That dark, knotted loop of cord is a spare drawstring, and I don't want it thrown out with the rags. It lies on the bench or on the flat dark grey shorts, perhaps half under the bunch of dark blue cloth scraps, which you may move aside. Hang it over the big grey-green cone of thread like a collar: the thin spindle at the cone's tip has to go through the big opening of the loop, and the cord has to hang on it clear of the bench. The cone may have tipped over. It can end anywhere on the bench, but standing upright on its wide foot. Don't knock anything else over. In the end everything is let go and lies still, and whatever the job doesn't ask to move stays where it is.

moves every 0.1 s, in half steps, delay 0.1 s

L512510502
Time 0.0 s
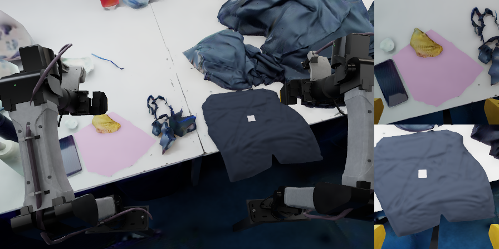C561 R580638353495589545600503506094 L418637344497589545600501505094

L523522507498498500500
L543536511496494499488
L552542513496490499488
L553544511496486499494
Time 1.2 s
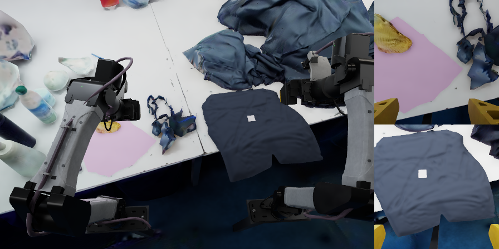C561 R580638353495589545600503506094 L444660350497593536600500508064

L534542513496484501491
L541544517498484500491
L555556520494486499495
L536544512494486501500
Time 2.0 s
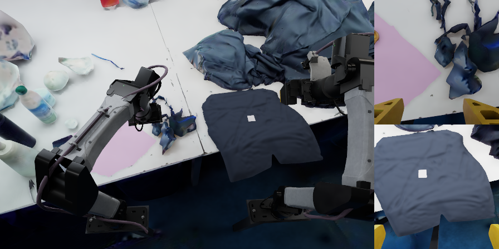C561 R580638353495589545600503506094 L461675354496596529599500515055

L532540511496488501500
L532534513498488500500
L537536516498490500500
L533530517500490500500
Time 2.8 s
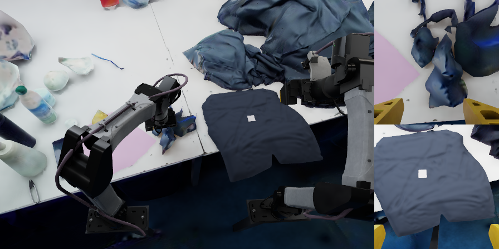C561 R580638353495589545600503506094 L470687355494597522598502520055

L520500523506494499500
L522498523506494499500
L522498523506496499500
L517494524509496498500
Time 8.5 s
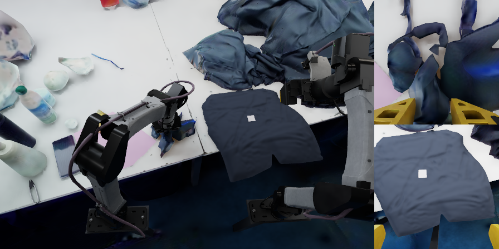C561 R580638353495589545600503506094 L472697358490598519597505523032

L515432528510500492490
L513444523510502492490
L510456519510502492490
L509462516509502494490
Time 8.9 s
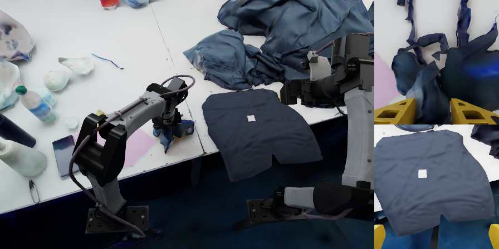C561 R580638353495589545600503506094 L473693359491598520597504523032

L509462516509500494490
L509462516509500494490
L509462516509500494490
L507466514508500493490
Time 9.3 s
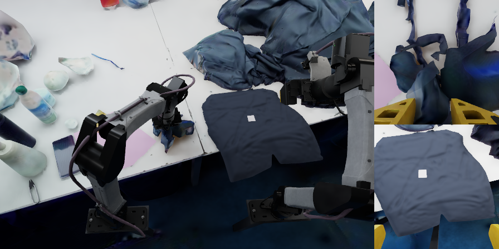C561 R580638353495589545600503506094 L473692360492597521597504523032

L504474509507500495490
L503480505505500497490
L502484502
L502490502
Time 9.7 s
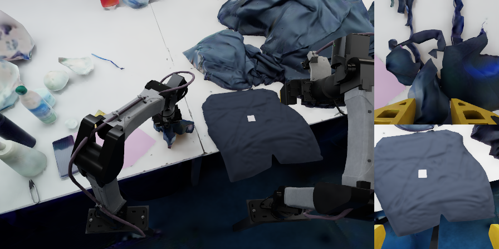C561 R580638353495589545600503506094 L474689361493597523597502523032

L500496500
hold
hold
hold
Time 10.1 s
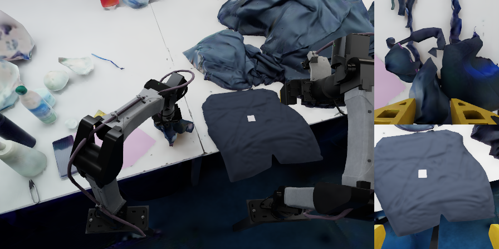C561 R580638353495589545600503506094 L474688361493597523597501523032

hold
L497490503
L494478507
L483454523504500499490
L472438535
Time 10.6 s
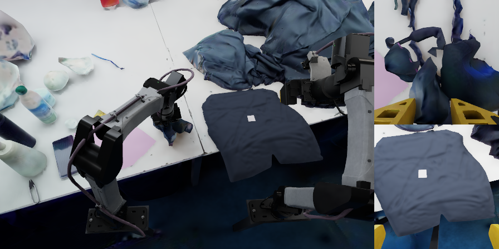C561 R580638353495589545600503506094 L473685362493597523597501523032

L459438549506502499490
L453448558508502500490
L456466552506504501490
L454484552
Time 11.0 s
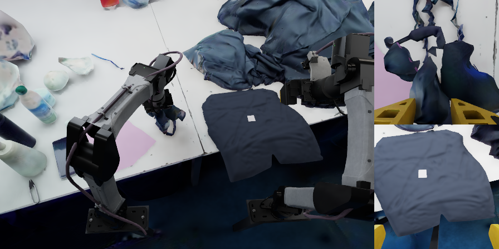C561 R580638353495589545600503506094 L464673370494596529597498525032

L452498555499506504490
L453510559497506503490
L451522559495506503490
L450524561495506503490
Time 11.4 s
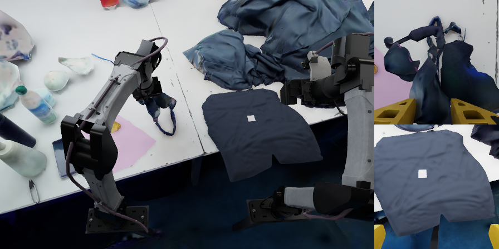C561 R580638353495589545600503506094 L455668380494594533597498525032

L451526559495506503490
L450530561497506503490
L450532563498506502490
L452534561498506502490
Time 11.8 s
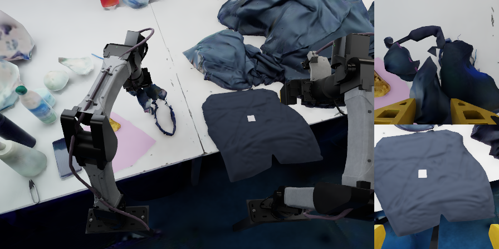C561 R580638353495589545600503506094 L446668389492593535597499525032

L452540563
L451544565498506502490
L454546562498504500490
L452552561498504500490
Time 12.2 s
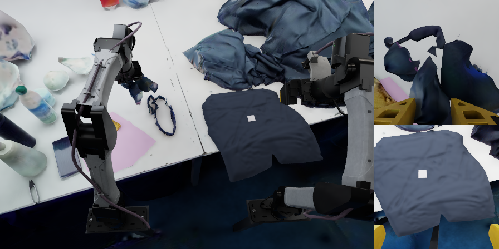C561 R580638353495589545600503506094 L436670399492593537597499524032

L453556566
L459556561500504500490
L459568557
L459576557
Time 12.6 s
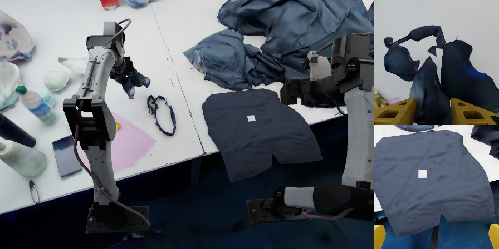C561 R580638353495589545600503506094 L428674407491592538597499524032

L469568549
L475578542
L480576537
L484574536
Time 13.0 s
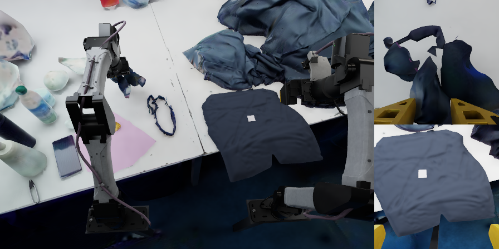C561 R580638353495589545600503506094 L422680414491592539597499524032

L489564524
L492562519
L496558518
L497562516
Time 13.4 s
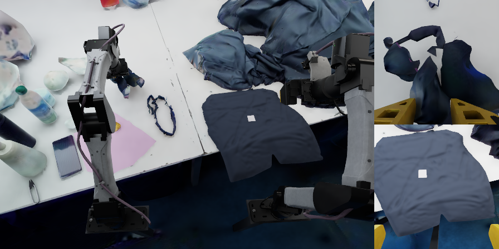C561 R580638353495589545600503506094 L420684417491591540597499523031

L496570509493502496490
L497576505490502498490
L498576502490502498490
L500580500488502498490
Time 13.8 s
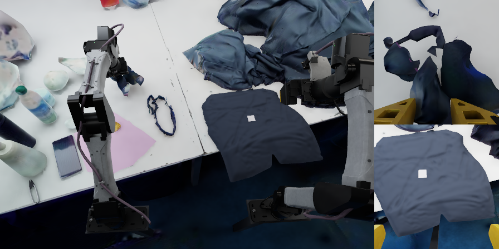C561 R580638353495589545600503506094 L419685419491590543597498523031

L499582496486500497490
L499580496486500497490
L499578496486500497490
L501574494486500497490
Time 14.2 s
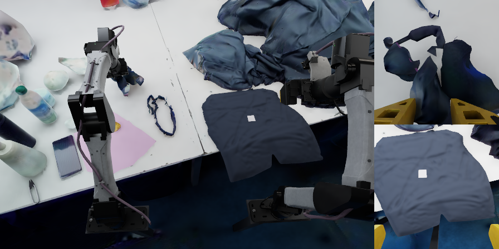C561 R580638353495589545600503506094 L419686420491590543597499523031

L502574492486500497490
L504572493486500497490
L504574493486500497490
L502572492486500497490
L502570488484500497490
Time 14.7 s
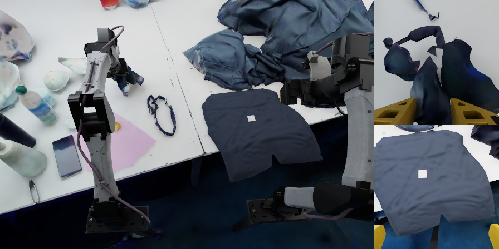C561 R580638353495589545600503506094 L419686421492589544597497522031

L501568484484500499490
L499566484484500499490
L498566481482500498490
L496564479482498500490
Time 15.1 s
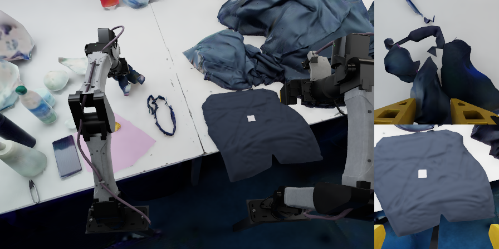C561 R580638353495589545600503506094 L420687422494589546598496521031

L496564479482498500490
L500532490492500500490
L502500500500500500490
L500502498500500500530
L498502498498500500530
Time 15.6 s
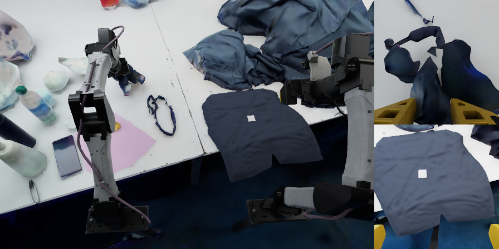C561 R580638353495589545600503506094 L420687422494589546598495521037

L498504498498500500523
L498494500
L498488502
L498486502
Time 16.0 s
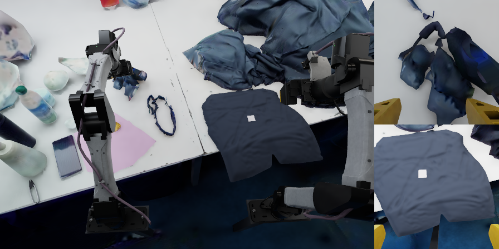C561 R580638353495589545600503506094 L420689421494590544598496521060

L498486502
L498486502
L500486502
L499486504
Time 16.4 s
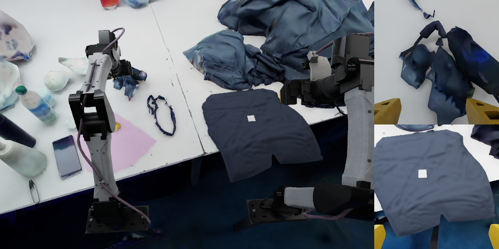C561 R580638353495589545600503506094 L419689421494590544598496522060

L500486502
L499486504
L499486504
L501486504
L501488504
L502490502
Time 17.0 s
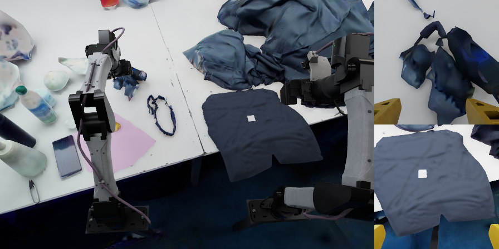C561 R580638353495589545600503506094 L419689421494589544598496521060

L500492502
L502494500
L502494500
L500494500
L500496500
L500496500
L500496500
L500496500
L500496500
L500496500
L500496500
L500496500
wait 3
L500484498
L501472496
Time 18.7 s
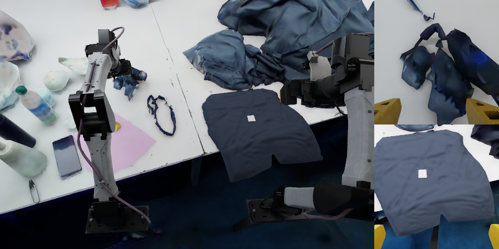C561 R580638353495589545600503506094 L419688421494590544598496521060

L508452490
L516440483503500503500
L538456467
L554476456505500503500
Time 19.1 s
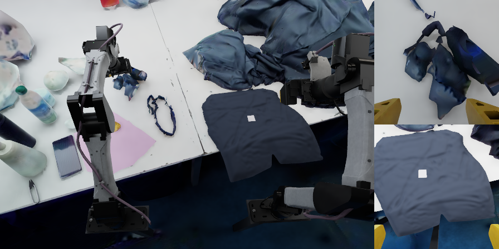C561 R580638353495589545600503506094 L420681418494589545598496521060

L561504454
L567534447496500501492
L561552445494498501492
L560556437491496502500
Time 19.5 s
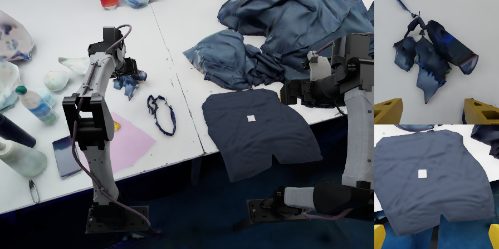C561 R580638353495589545600503506094 L431679411495587549598496517053

L564548438493494503500
L566540438495494503500
L564540438497494503500
L560542439497494503492
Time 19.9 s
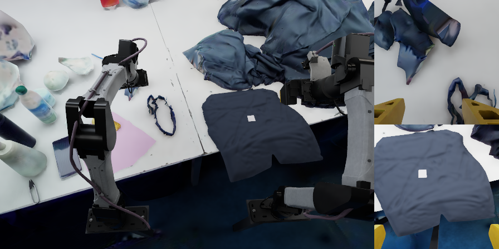C561 R580638353495589545600503506094 L443684402495587548599497515053

L558544437495494503492
L558546437495492503500
L558546437497492503500
L558546437497492503500
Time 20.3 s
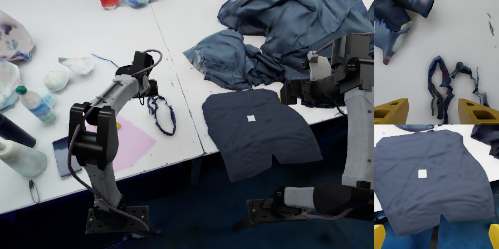C561 R580638353495589545600503506094 L454688393495587549599498514045

L556546436497492503500
L556544438497492503495
L554544438497492503495
L554544438497492503500
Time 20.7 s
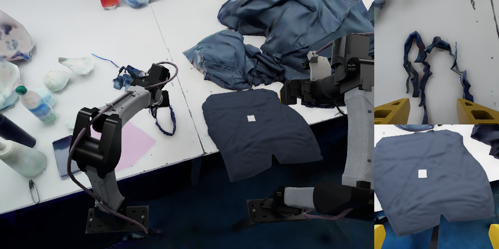C561 R580638353495589545600503506094 L466692384495587548599499512041

L530536455499490504500
L525534460499490504500
L522532462499492504500
L523534460499492506500
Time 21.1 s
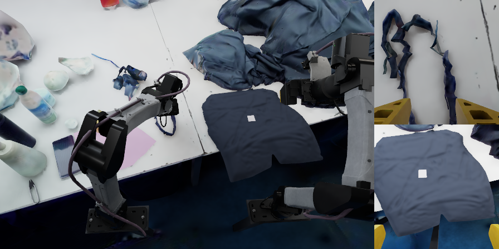C561 R580638353495589545600502506094 L473694378495587549599499513041

L524534462499494506500
L517530469499492504500
L508528473499492504500
L503528476499492504500
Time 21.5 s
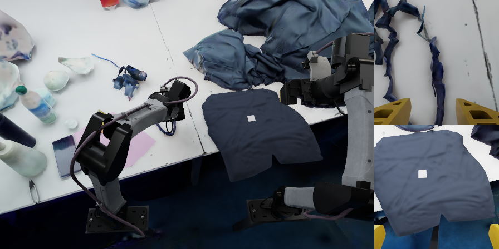C561 R580638353495589545600502506094 L478696374495587549599499513041

L503526476497494505500
L505526477497494505500
L505526477497494505500
L503528476497494505500
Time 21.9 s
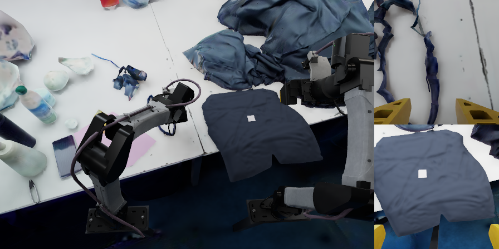C561 R580638353495589545600502506094 L480696373495587550599499513041

L499528477497494505500
L492528480497494505500
L489528483497494505500
L489526485497494505500
